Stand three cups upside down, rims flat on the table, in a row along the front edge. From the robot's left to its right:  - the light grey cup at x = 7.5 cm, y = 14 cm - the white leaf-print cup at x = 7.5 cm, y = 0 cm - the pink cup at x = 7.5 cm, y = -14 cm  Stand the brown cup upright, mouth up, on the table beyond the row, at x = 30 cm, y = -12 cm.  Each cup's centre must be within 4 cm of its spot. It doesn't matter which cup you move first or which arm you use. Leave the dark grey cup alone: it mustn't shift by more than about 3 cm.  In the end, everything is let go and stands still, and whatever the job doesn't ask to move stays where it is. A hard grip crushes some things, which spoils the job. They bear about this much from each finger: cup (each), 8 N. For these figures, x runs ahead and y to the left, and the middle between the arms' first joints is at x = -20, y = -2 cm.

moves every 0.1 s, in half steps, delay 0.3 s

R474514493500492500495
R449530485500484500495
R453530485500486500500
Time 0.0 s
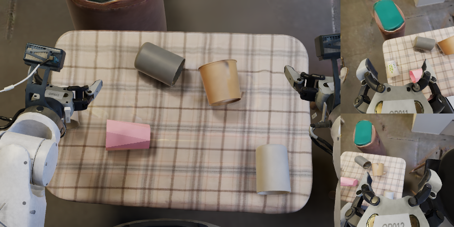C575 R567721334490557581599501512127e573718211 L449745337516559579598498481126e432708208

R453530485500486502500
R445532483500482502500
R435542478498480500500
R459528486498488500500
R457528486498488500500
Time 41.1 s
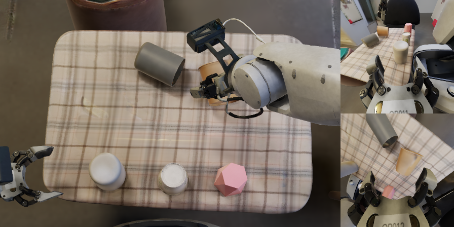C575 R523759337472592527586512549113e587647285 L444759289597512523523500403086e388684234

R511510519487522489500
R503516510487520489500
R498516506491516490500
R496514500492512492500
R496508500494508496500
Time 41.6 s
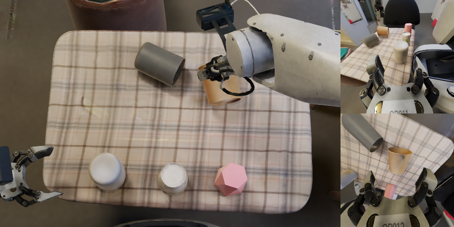C575 R528759342487597520595507531113e581649287 L444759289597512523523500403086e388684234

R498508502494508496500
R500512500492512494500
R498514498492514492500
R496512498494510494500
R496506500
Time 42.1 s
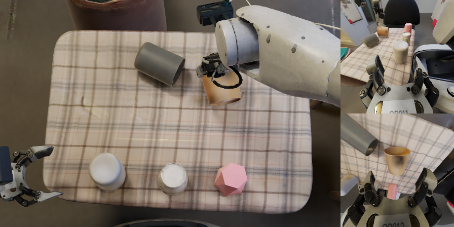C575 R528762343494599514598503521113e574652288 L444759289597512523523500403086e388684234

hold
hold
R498500496
R498500496
hold
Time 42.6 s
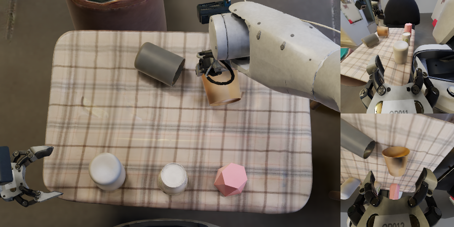C575 R528764344498599511599500516113e570655289 L444759289597512523523500403086e388684234

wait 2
R498522498500496500500
R496542498500492500500
R498562498500492500500
R502568504
R504564504
R502556504
R502540504
R502530504
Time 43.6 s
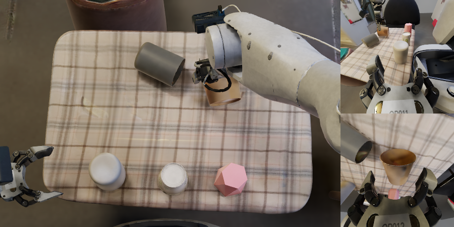C575 R527776343497599511598501520113e565663287 L444759289597512523523500403086e388684234

R504516504502498500476
R504506500500498500476
R504502500500500500484
R504500502
R504500502
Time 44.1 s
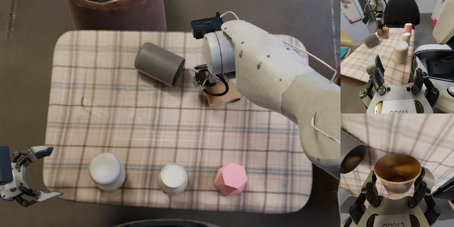C575 R527783344497599511598501520099e560671285 L444759289597512523523500403086e388684234

R504500502
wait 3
R502486502504498500500
R500470502510498501500
R498464502518496507500e568466506
R494468500525494511500e580474500
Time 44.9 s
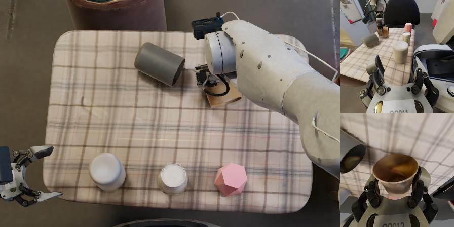C575 R527783344497599511598501520092e562670285 L444759289597512523523500403086e388684234

R488472495527494515500
R486474495529494514500
R492474496531494514500
R494476494531494514500
R494476494531494512500
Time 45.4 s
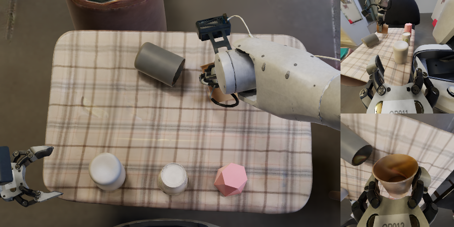C575 R528776345490594532597502524092e577664286 L444759289597512523523500403086e388684234

R494478494531494512500
R494480494531492512500
R496480494529494512500
R496482494529494512500e536530472
R498482494531494512500e532534470
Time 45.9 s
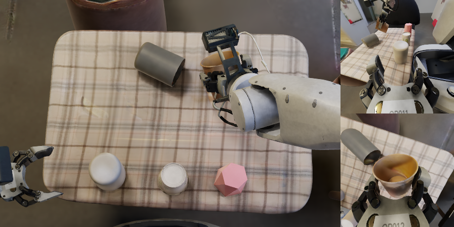C575 R527770346477579557595505531092e590665281 L444759289597512523523500403086e388684234

R498490494516498507500
R496500492
R496498500
R496498500
R496498500
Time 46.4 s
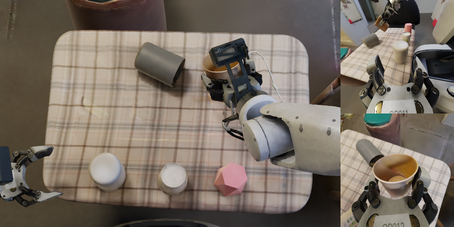C575 R527766345469563572593505536092e597670276 L444759289597512523523500403086e388684234

R496498500
R496498500
R496498500
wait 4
R504496502512498505500
R506492506523496509500
R516498503529496512500
R518498503533496512500
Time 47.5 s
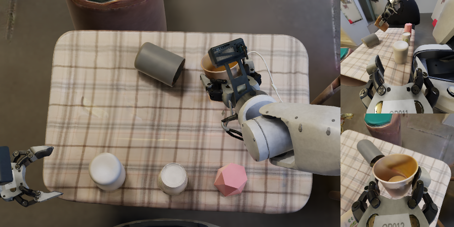C575 R526765346468561573593505537092e597671276 L444759289597512523523500403086e388684234

R522504499533496512500
R518502501533496512500
R516506499518498507500
R508510500521496509500
R502504502533494512500e474558473
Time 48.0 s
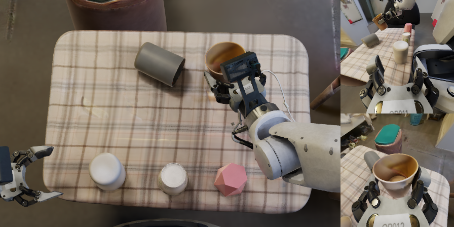C575 R528762348459533585591504542091e598679271 L444759289597512523523500403086e388684234

R506520498531496510500e464568470
R508522498529498512500
R504516500523498509500
R506514498508500502500
R504506500
